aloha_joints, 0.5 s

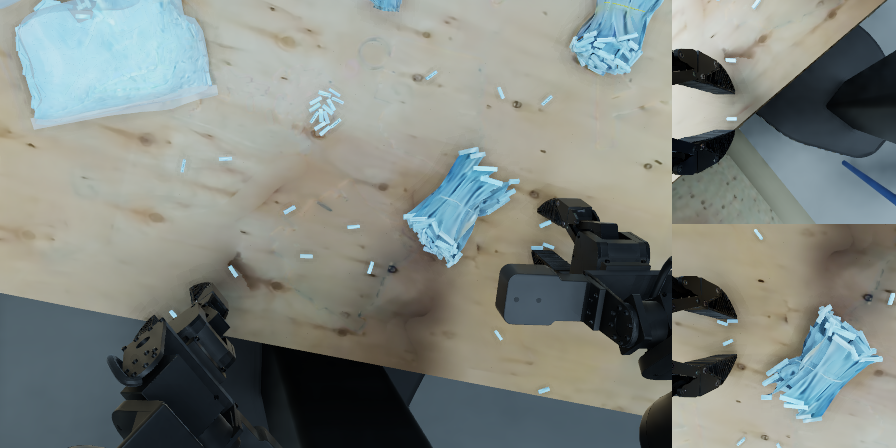R joints 19 -43 55 -121 52 60 44, 109 -199 15, 10 1 -100, 100 -2 10, 44. L joints 4 60 -82 -121 -74 29 -57, 31 206 23, -1 2 -100, -60 80 2, 44. Camera 297 199 850, -20 -18 -96, 3 -98 18
[0.064, 1.047, -1.426, -2.107, -1.288, 0.514, -1.002, 0.42, 0.338, -0.756, 0.966, -2.108, 0.910, 1.049, 0.771, 0.41]

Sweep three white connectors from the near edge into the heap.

[0.065, 1.028, -1.427, -2.065, -1.277, 0.503, -0.975, 0.41, 0.129, -0.809, 1.053, -2.035, 0.961, 0.834, 0.911, 0.41]
